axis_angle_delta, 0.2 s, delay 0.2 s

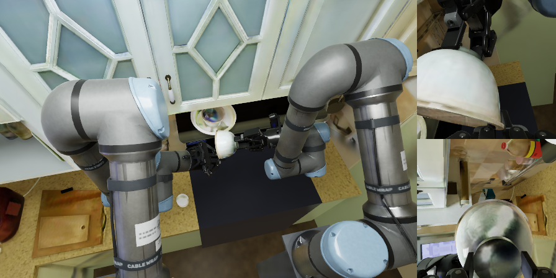R 442 -184 777, 24 92 -32, -9 -30 -95, 54. L 408 -112 734, 16 -83 -53, -97 -2 -26, 11. Camera -2 26 1561, 52 -11 -85, -20 -98 0

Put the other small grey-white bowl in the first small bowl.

right position: 0.0 0.0 0.0; gripper: 8.8
left gripper: 0.0
